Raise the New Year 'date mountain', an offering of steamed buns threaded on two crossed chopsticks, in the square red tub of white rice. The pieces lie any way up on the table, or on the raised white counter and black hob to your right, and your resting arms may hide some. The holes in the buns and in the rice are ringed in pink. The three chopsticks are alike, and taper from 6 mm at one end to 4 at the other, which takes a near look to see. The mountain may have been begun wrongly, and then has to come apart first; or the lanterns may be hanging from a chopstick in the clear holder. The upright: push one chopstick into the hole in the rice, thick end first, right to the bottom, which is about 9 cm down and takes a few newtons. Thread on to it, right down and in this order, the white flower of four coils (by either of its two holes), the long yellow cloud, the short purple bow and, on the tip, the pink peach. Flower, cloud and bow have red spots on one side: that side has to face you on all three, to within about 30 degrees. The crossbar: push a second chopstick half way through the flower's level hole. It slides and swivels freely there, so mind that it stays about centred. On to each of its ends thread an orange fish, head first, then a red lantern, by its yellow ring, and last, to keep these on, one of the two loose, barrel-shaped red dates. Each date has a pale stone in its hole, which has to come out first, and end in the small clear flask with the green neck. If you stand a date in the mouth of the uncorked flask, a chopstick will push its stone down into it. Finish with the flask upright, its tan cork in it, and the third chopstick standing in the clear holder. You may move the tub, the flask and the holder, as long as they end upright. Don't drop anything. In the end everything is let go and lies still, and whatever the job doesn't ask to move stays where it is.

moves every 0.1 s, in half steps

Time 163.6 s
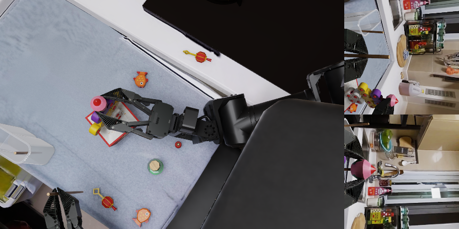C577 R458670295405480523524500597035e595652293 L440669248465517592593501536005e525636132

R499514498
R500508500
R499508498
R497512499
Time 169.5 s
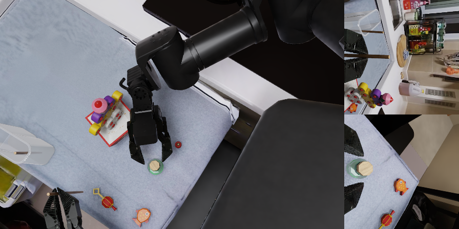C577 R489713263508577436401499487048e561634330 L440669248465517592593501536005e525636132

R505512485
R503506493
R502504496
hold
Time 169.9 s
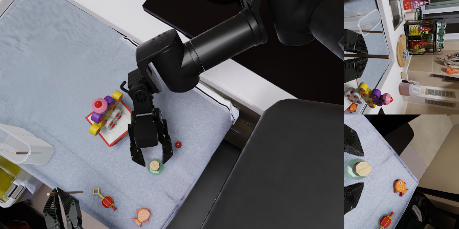C577 R489714262508577436401499487048e561635330 L440669248465517592593501536005e525636132

hold
hold
hold
hold
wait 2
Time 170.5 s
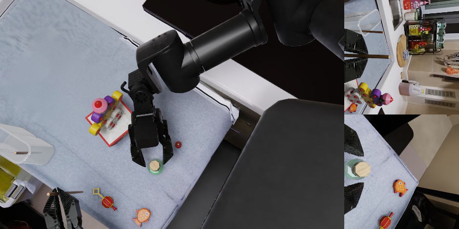C577 R490714262508576436401499487048e561635329 L440669248465517592593501536005e525636132

R500500500500500500460
R500500500500500500460
R500500500500500500461
R500500500500500500475
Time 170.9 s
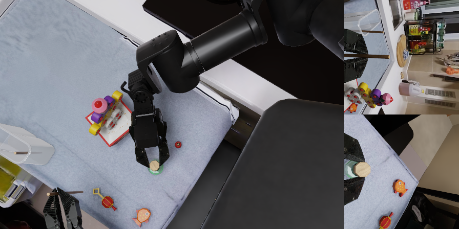C577 R490714261508576436401499487026e561635329 L440669248465517592593501536005e525636132

R500500500500500500475
R500500500500500500475
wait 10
R500486500
R500474500
R497456499501502502490
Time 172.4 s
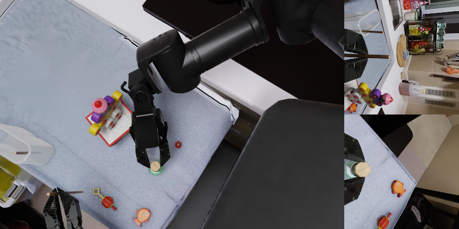C577 R490711261508576436401500487026e562634330 L440669248465517592593501536005e525636132

R494446501501504502490
R487436498499518503490
R482434497501532502490
R481438488500540500490
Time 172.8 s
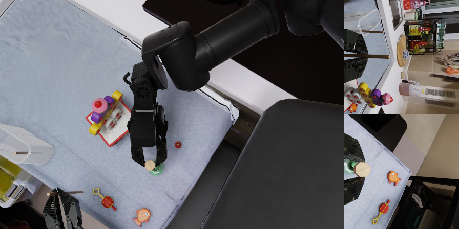C577 R487700261497577437400500505026e566632333 L440669248465517592593501536005e525636132

R477444481498544501490
R476462479498542501490
R475476478498538501490
R475496473497538502490
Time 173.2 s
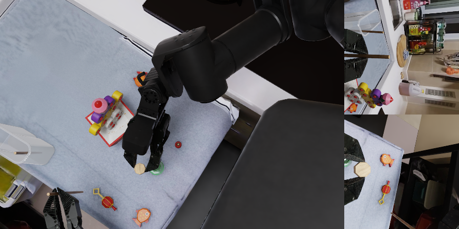C577 R481694258476577441407499536026e571635331 L440669248465517592593501536005e525636132

R474508471497538502490
R475536470497542499490
R472554468497544499490
R479584468495544499490
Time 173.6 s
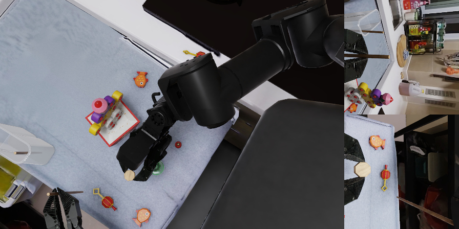C577 R473703254458577452423497564026e574644319 L440669248465517592593501536005e525636132

R481606476495546499490
R496604481497536495490
R501588483498526497490
R498562492497514499490
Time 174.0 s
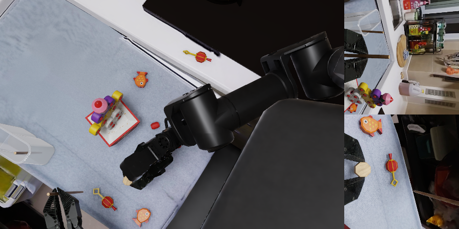C577 R471722251448576462440498580026e578651306 L440669248465517592593501536005e525636132

R504550495
R501530502
R500520500
R499512498
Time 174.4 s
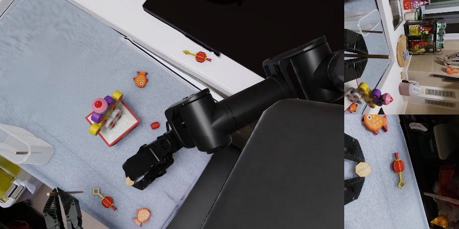C577 R471728251448577462441499580026e579652304 L440669248465517592593501536005e525636132

R499508498
R497506499
R498508501
R498504501
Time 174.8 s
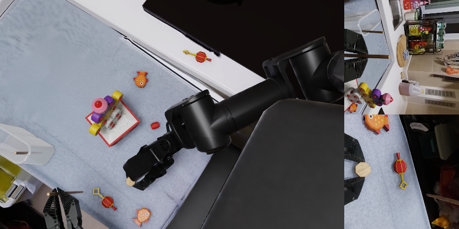C577 R471730251448577462441500580026e578652304 L440669248465517592593501536005e525636132

hold
hold
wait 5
R500500500500500500517
R500500500500500500517
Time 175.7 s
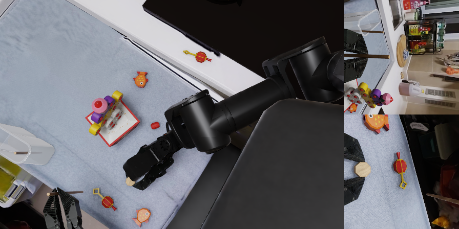C577 R471730251448576462441500580031e578652304 L440669248465517592593501536005e525636132

R500500500500500500515
R500500500500500500507
hold
hold
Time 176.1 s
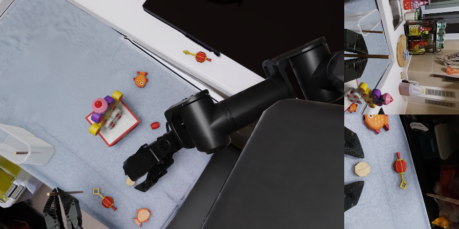C577 R471730251448576462441500580042e579652304 L440669248465517592593501536005e525636132

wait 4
R508488505
R516476511
R525462522
R531456528
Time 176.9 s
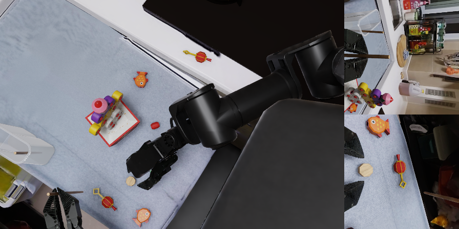C577 R474724254448576462440500580042e582650307 L440669248465517592593501536005e525636132

R516454530500504504500
R500456528500508507500
R494444541498516513500
R493430551494522517500
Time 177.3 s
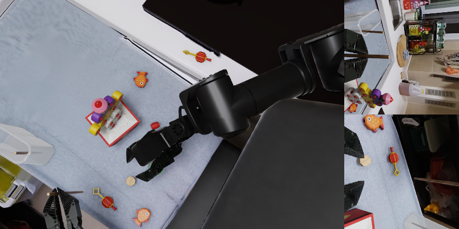C577 R473712260439571465447496585042e589648310 L440669248465517592593501536005e525636132

R510440557494526517500
R528454555495530515500
R552476548493534511500
R566488544493538511500
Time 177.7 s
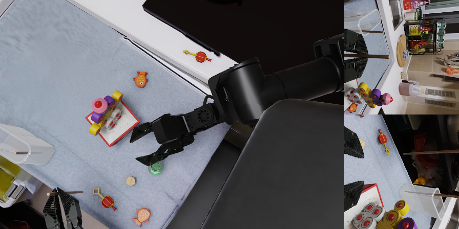C577 R477702272423561479469494595042e606642307 L440669248465517592593501536005e525636132

R589516536492542507500
R601534526491544505500
R617564512491546501500
R624584505493550497500
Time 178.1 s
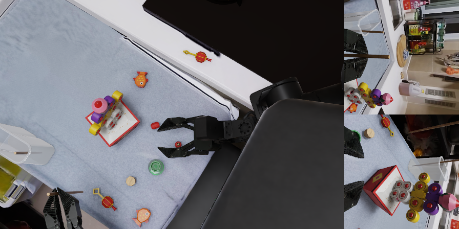C577 R494707279416554504503497600042e624634296 L440669248465517592593501536005e525636132

R612590489494544494500
R593586477494536494500
R565566480495526496500
R548552483497520495500
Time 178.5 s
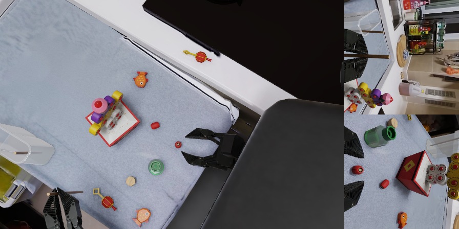C577 R510721277421556523527500596042e628633283 L440669248465517592593501536005e525636132

R529532490499512498500
R519522489499506498500
R510510497
R505504497
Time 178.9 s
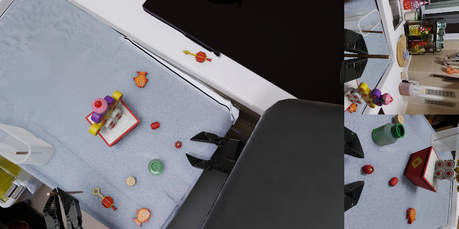C577 R513725276422557526532500595042e628633279 L440669248465517592593501536005e525636132

R503502498
R503502498
hold
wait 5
R494506501500504500500
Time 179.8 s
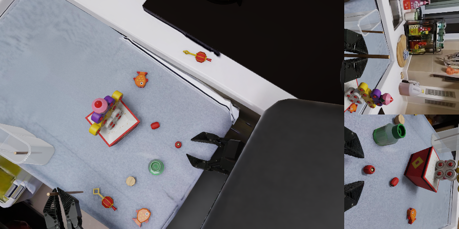C577 R513725276422557527532500595042e628634279 L440669248465517592593501536005e525636132

R486512504
R472518507500504500500
R466522513501506502500
R466520513
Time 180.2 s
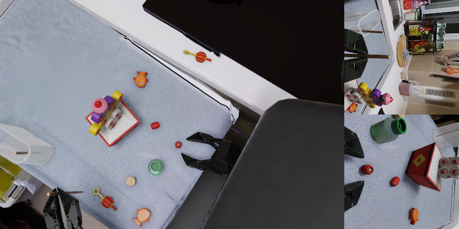C577 R510729277423557529535499594042e624637276 L440669248465517592593501536005e525636132

R469518511
R476510510
R482506506
R492504502
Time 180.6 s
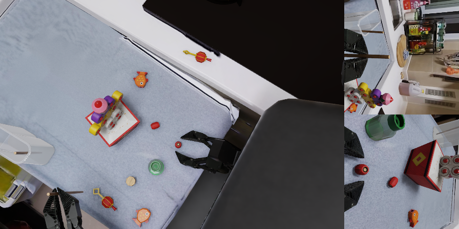C577 R506731278423557530536499593042e621640276 L440669248465517592593501536005e525636132

R497502502
hold
R497500502
R497498502
R497498502
R497498502
R497498502
R497498502
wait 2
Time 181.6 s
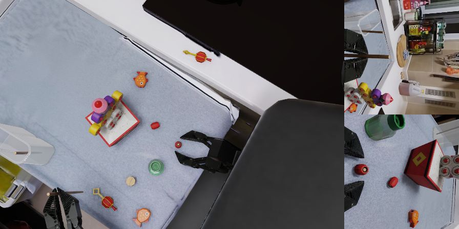C577 R505731279423557530536500593042e621640276 L440669248465517592593501536005e525636132

hold
hold
R500500500500500500460
R500500500500500500460
R500500500500500500468
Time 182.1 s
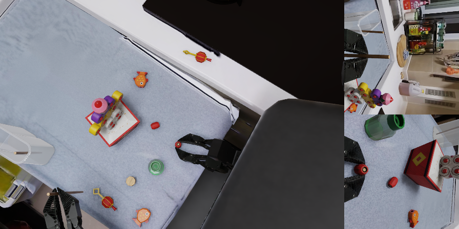C577 R505731279423557530536500593020e621640276 L440669248465517592593501536005e525636132

R500500500500500500482
R500500500500500500482
R500500500500500500482
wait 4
R500486500
R500470500
R499452498
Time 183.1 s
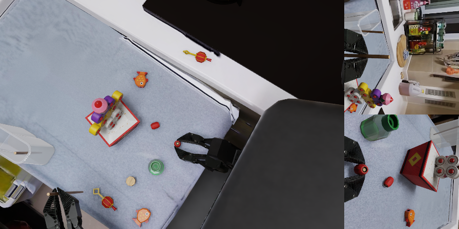C577 R505727279423557530536499593020e622639278 L440669248465517592593501536005e525636132

R502442499500498500490
R488438500500486500490
R478442502500478500490
R454432502501468502490
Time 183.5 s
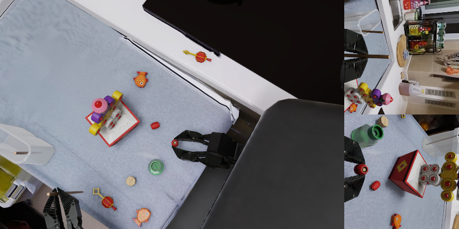C577 R502716277421558519524500597020e625636285 L440669248465517592593501536005e525636132

R438424493501460502490
R434430483502462503490
R440446473502466503490
R457474458502474503490
